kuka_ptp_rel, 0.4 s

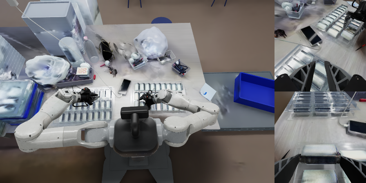R joints -41 -29 6 -108 37 10 32, 315 -35 67, 4 77 -64, 100 -4 0, 72. L joints 70 20 -42 -113 -69 3 -41, 333 289 204, 34 -64 -69, -84 -54 9, 18. Camera -164 -14 1232, 46 0 -89, -3 -100 -2

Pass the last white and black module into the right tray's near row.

R: PTP_REL {A1 -0.28, A2 -0.51, A3 -0.23, A4 1.02, A5 -0.33, A6 -0.72, A7 -0.03}
R: GRIP(32.1)
L: PTP_REL {A1 0.02, A2 -0.09, A3 -0.11, A4 -0.10, A5 0.07, A6 -0.05, A7 0.00}
L: GRIP(18.8)
